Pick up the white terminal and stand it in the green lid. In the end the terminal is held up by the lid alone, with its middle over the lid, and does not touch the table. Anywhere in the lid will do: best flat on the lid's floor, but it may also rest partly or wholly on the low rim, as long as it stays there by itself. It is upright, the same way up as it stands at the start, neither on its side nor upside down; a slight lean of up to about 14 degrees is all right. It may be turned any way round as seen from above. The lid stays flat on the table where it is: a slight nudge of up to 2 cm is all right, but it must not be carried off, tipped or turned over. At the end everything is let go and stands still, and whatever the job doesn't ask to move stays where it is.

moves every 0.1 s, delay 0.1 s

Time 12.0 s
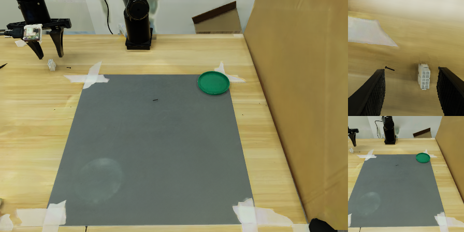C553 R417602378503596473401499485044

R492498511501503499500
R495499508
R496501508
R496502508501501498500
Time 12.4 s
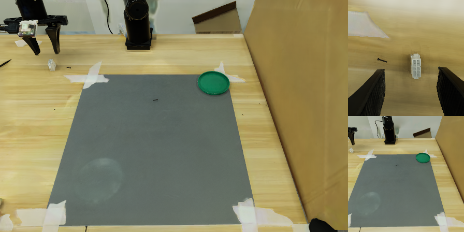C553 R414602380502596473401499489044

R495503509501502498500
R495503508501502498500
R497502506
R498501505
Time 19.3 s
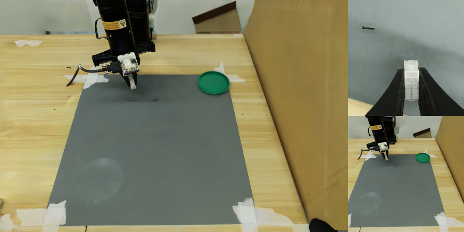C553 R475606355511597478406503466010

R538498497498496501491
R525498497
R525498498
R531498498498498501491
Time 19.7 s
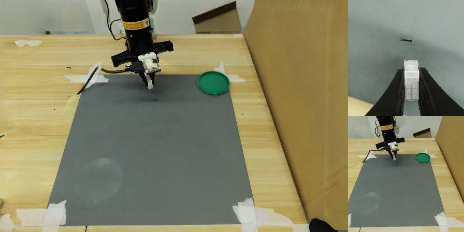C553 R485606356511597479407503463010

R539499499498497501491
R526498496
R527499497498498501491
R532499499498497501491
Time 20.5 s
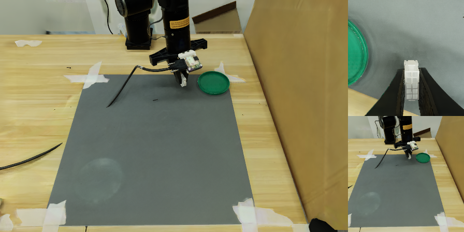C553 R506607359511597480410502457010

R538501504498497500491
R528500501
R525500501
R523500502498498500491
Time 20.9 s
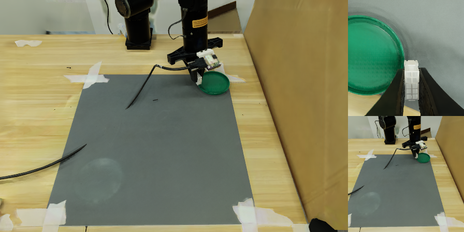C553 R516608361511597480411501454010

R523500502
R520500501
R515500499498499499491
R512500499
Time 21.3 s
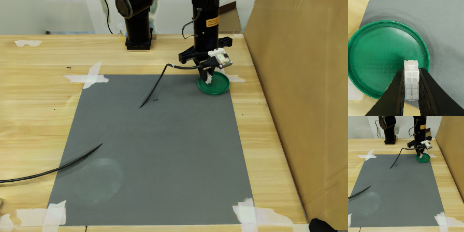C553 R523609363511597480412501453010

R511499499498498500491
R512499498
R511499498
R510500499
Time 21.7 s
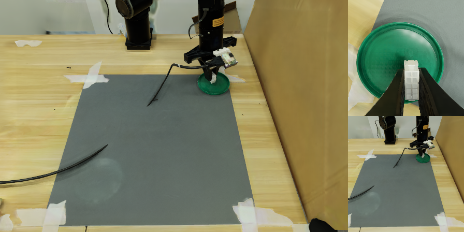C553 R526609364512597480412500452010

R509500498
R506499497
R504498496
R503498496
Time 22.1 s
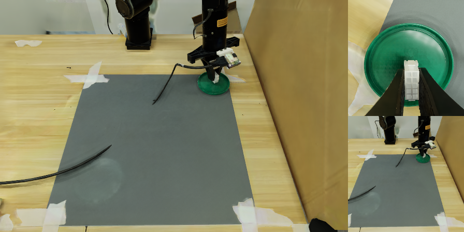C553 R527610365511597480412500452010

R503498496
R503498496
R503498496
R502499498
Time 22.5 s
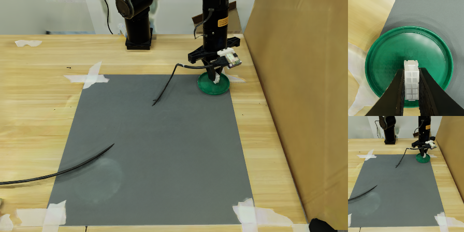C553 R528609364511597479412500452010

hold
hold
hold
R499503501
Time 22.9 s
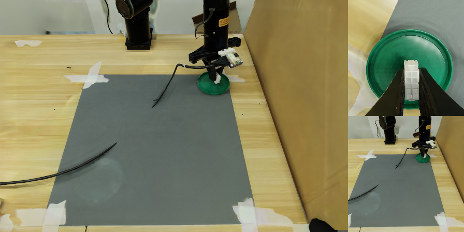C553 R528609364512597478413500451010

R499507503
R498509504
R496510505
R496508504
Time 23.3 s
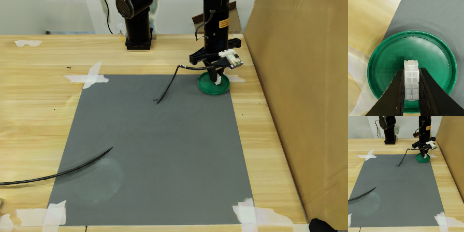C553 R529611364512597478413500451010

R497506503
R497504502501499500518
R497503502501499500518
R496503502501500501513
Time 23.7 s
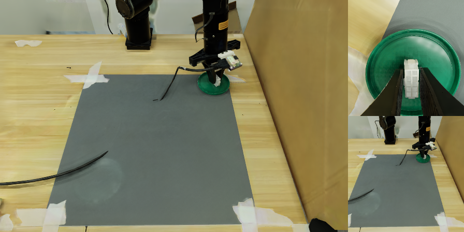C553 R529612365513597478413500451020

R496503503
R497502502
R497502502
R498501501
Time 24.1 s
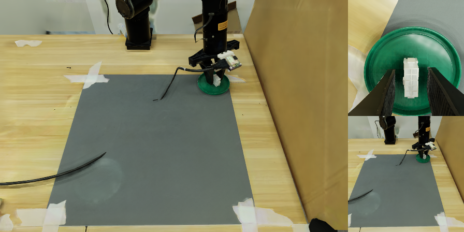C553 R528612365513597478413500450027

R498493502500500500518
R498484502500500500518
R497471503500500500509
R497460503
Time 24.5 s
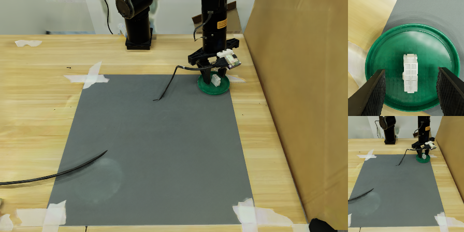C553 R528610366513597478413500451044

R499459503
R499462503
R499475503
R500486502
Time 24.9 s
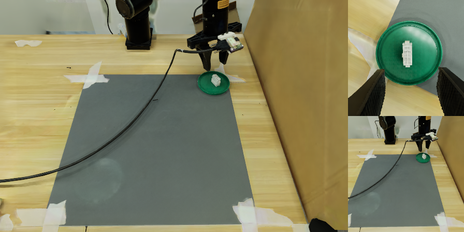C553 R527599367512597479412500452044

R501492500
R502493500
R502493499
R503494499
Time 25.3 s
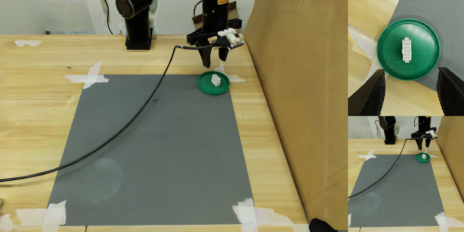C553 R527598367512597479412500452044

R502495499
R501497500
hold
hold
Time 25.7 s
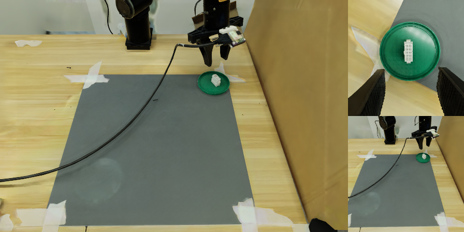C553 R527597367513597478413501451044

hold
hold
hold
hold
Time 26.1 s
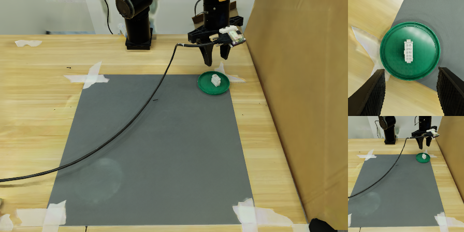C553 R527597367513597478413501451044

hold
hold
hold
hold
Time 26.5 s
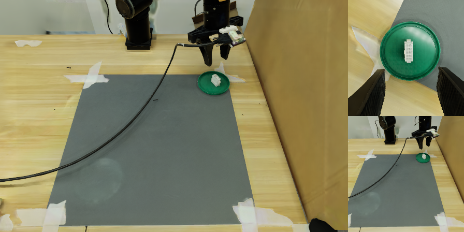C553 R527597367513597478413501451044

hold
hold
hold
hold
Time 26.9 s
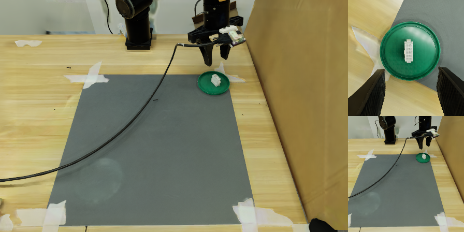C553 R527597367513597478413501451044

done
